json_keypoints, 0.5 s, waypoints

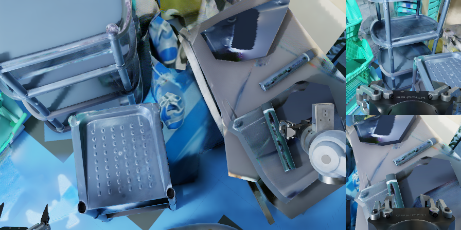R 356 -372 152, 47 -9 -88, -20 -98 0, 54. L 298 335 206, 79 -20 -58, -26 -97 -2, 103. Camera 114 14 1260, 29 -7 -95, -23 -97 0
{"right": {"points": [300.2, -361.0, 257.1, 363.5, -335.6, 151.7, 348.9, -408.4, 151.5]}, "left": {"points": [203.1, 358.7, 275.5, 282.6, 275.6, 205.0, 314.1, 394.8, 207.8]}}

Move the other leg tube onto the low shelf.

{"right": {"points": [248.6, -352.2, 261.0, 303.9, -312.7, 155.2, 305.9, -387.6, 154.8]}}
